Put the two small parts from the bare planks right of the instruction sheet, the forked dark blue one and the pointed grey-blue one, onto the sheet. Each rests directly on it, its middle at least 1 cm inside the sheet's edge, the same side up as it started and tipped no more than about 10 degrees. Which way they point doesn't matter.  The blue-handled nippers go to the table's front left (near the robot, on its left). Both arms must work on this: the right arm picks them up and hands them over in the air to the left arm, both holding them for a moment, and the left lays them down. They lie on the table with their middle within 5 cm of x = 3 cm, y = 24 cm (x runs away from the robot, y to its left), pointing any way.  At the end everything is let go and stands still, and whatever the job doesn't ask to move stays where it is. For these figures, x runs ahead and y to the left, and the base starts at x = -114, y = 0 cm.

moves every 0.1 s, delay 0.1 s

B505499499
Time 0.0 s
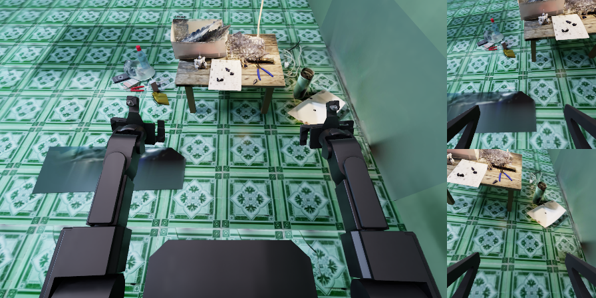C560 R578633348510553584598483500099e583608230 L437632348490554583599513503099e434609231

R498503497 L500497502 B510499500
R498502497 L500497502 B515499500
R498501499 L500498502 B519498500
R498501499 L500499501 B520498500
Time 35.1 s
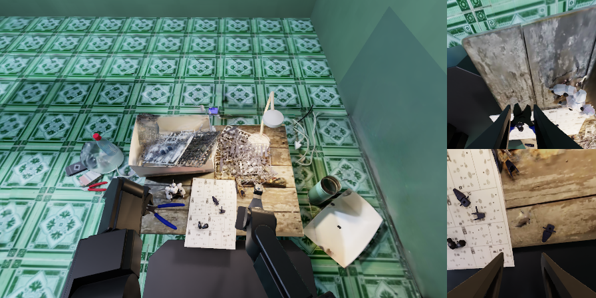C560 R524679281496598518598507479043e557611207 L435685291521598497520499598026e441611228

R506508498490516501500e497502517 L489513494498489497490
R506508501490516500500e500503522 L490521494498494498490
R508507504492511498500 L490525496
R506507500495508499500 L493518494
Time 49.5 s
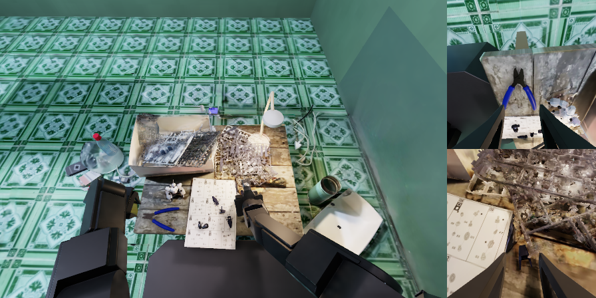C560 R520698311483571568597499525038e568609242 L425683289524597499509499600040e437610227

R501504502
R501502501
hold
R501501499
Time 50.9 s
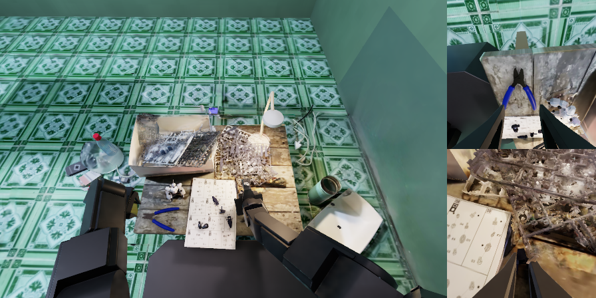C560 R520699312484571569597499524014e568609243 L425683289524597499509499600040e437610227

R491477484501489502490
R491477479501483500490
R484481487502481500490
R476486495502483501490
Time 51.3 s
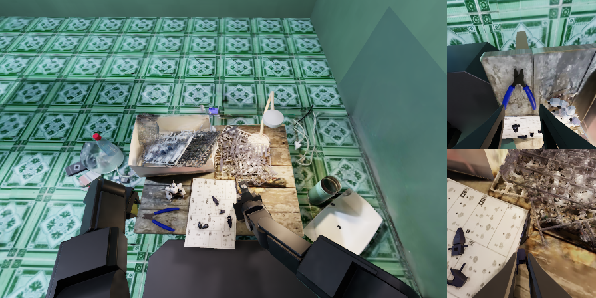C560 R516693306473571565592500539014e574609239 L425683289524597499509499600040e437610227

R480493497501488500490
R489500504502492500490
R493506507502495500490
R500513504500496498490
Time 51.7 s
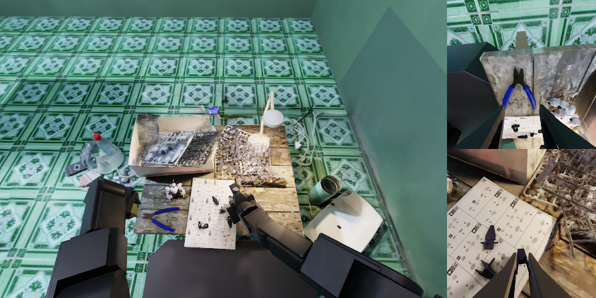C560 R509691305462570560585501553013e576608241 L425683289524597499509499600040e437610227

R496512500500497499490
R493507500500497500490
R494507500
R498506502
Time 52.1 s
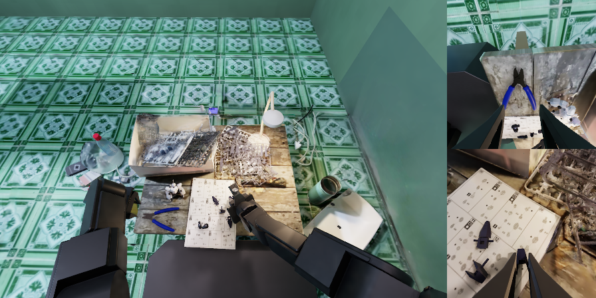C560 R508696305461571558583500556013e573608245 L425683289524597499509499600040e437610227

R498507502
R497507501
R497504501
R498501501
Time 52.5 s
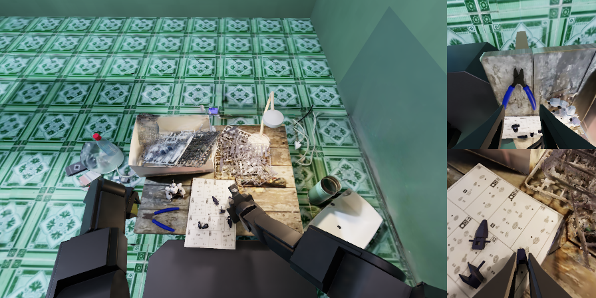C560 R508698305461571558583500556013e571608246 L425683289524597499509499600040e437610227

R498499501
R498499501
R498499501
hold
hold
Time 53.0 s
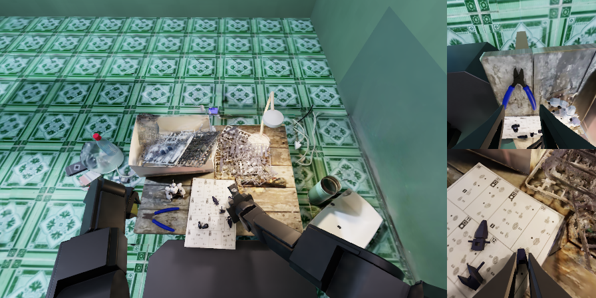C560 R508698306460571558583500556013e570608247 L425683289524597499509499600041e437610227

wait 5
R500500500500500500514
R500500500500500500514
R500500500500500500512
hold
hold
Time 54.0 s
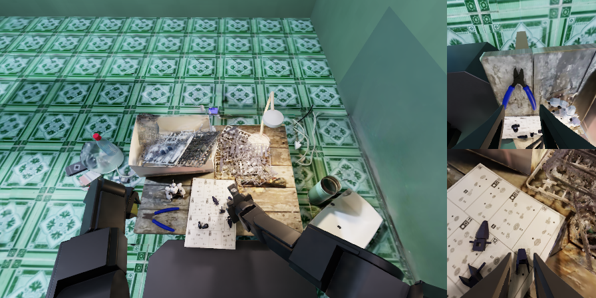C560 R508698306460571558583500556025e570608247 L425683289524597499509499600041e437610227

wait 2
R504494495
R507487490
R515475484
R532476473
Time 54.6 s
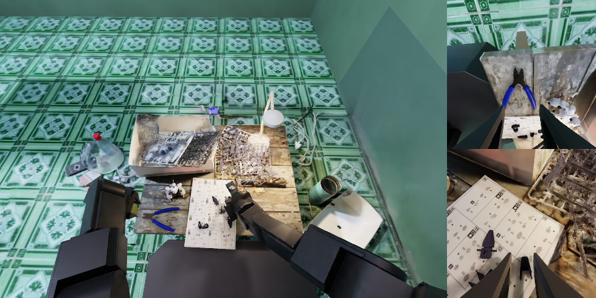C560 R507692305459570559583501556025e575608244 L425683289524597499509499600041e437610227

R540479477
R534481489
R527484496
R518489500
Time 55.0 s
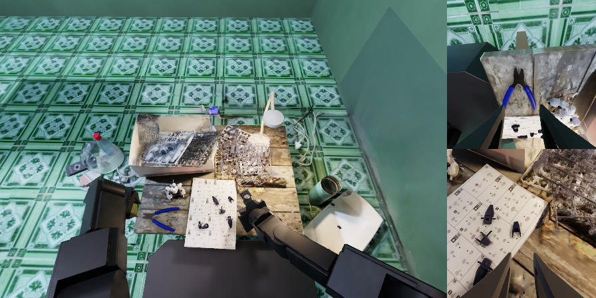C560 R518687297459571558582501557025e588606236 L425683289524597499509499600041e437610227

R519493500
R520495499
R524496498
R524498497
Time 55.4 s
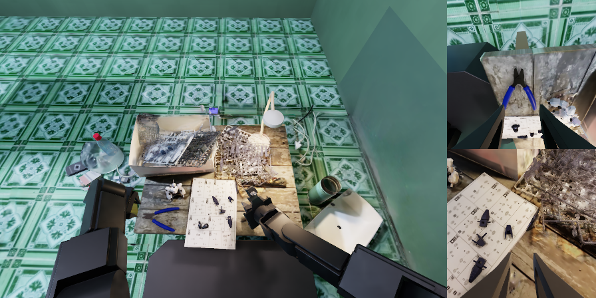C560 R522684299459569559582500557025e592604235 L425683289524597499509499600041e437610227

R518498496
R516498497
R516498497
R518499497
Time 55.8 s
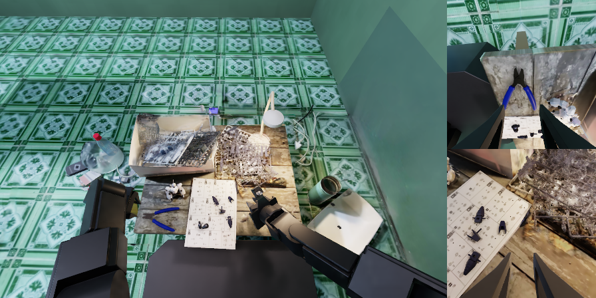C560 R525682299459569559582500557025e596603234 L425683289524597499509499600041e437610227

R518499497
R514500497
R512500497
R509500497
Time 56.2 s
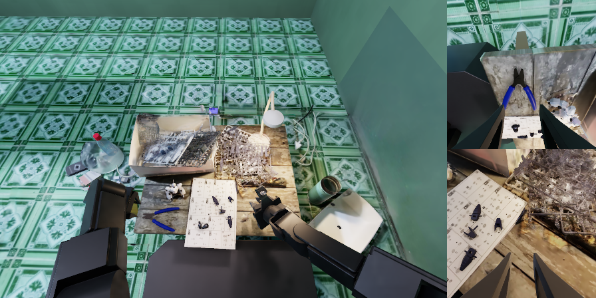C560 R528682299459570559582500557025e598602234 L425683289524597499509499600041e437610227

R509501497
R510501498
R510501497
R508501498
R504500499
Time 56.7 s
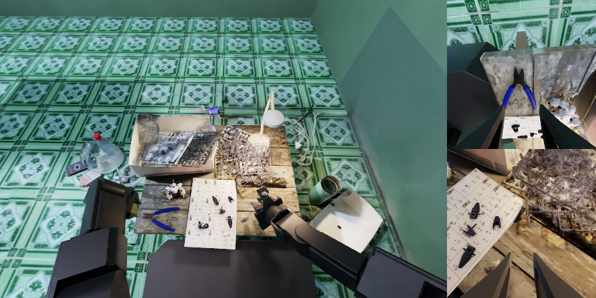C560 R530682298460570559582500557025e599602233 L425683289524597499509499600041e437610227

hold
hold
hold
hold
